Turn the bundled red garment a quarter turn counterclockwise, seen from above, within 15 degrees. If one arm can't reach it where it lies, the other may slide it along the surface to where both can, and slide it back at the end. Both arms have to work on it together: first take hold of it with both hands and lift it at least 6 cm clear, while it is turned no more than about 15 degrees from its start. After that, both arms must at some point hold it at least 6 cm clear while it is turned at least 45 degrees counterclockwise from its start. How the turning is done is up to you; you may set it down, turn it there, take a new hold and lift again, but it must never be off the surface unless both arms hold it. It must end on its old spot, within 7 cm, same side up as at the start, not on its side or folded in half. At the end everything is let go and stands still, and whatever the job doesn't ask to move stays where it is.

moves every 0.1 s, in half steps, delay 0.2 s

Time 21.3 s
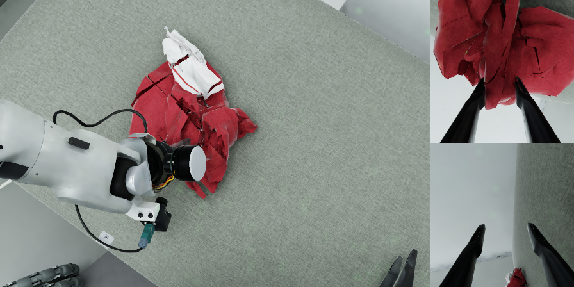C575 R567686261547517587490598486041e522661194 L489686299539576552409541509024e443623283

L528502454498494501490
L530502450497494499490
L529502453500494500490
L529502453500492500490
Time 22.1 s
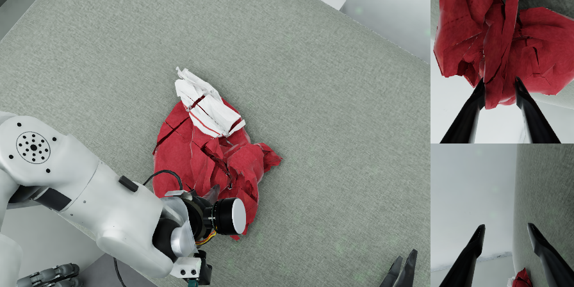C575 R567686261547517587490598486041e522661194 L501687279531577555408540496024e456633279

L513532480528498515490e560526467
L506522491518500510490
L500508496
hold
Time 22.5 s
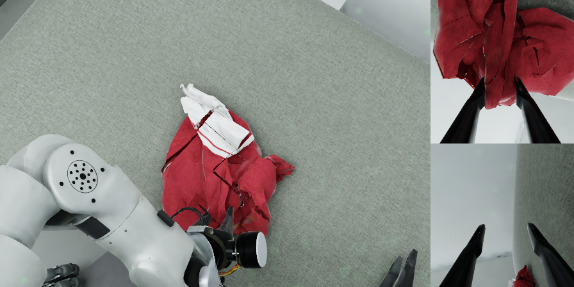C575 R567686261547517587490598486041e522661194 L504691276525572565406534499024e463637275

hold
hold
L498500501500500500518
L498500501500500500518
L500500500500500500514
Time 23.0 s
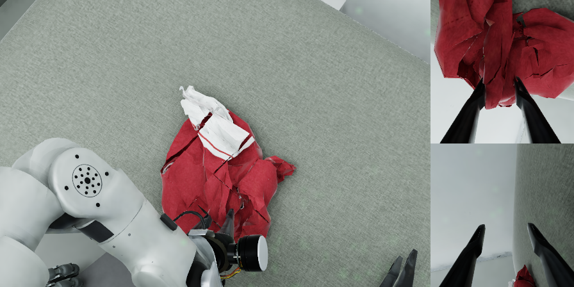C575 R567686261547517587490598486041e522661194 L504691276525572565406534499032e464637274

hold
hold
hold
hold
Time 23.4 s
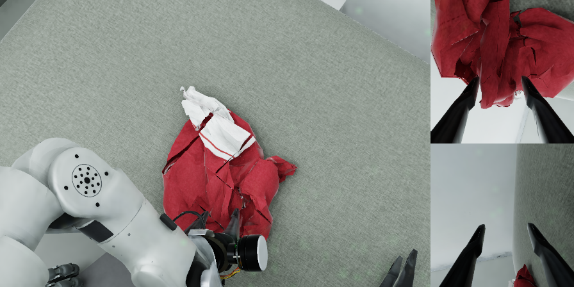C575 R567686261547517587490598486041e522661194 L504691276525572565406534499040e463637275

L496490490500504500500
L494480483500508500500
L491470478502510499500
L487466473502512499500
L491472478500510500500e524464511
L493480485501508502500e543450508
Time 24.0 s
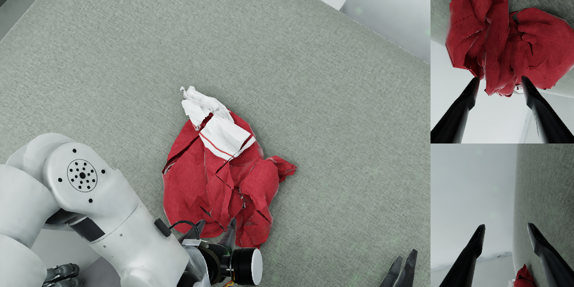C575 R567686261547517587490598486041e522661194 L502686270530572563406534505040e464634276

L501486494503506501500
L503494501
hold
hold
